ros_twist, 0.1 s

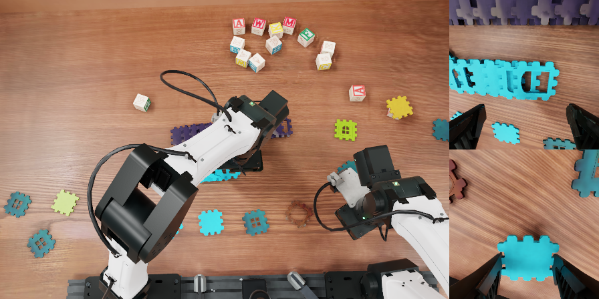R 148 -229 40, 2 0 -100, 52 -86 0, 52. L 268 46 58, 0 21 -98, 6 -98 -21, 74. Camera 34 33 887, 31 2 -95, -2 -100 -3

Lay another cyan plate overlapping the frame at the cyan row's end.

right_twist: {linear: {x: 0.008, y: 0.061, z: 0.103}, angular: {x: 0.10, y: 0.08, z: -0.26}}
right_gripper: {position: 0.048}
left_twist: {linear: {x: -0.090, y: 0.089, z: 0.048}, angular: {x: -0.11, y: 0.06, z: -0.50}}
left_gripper: {position: 0.076}
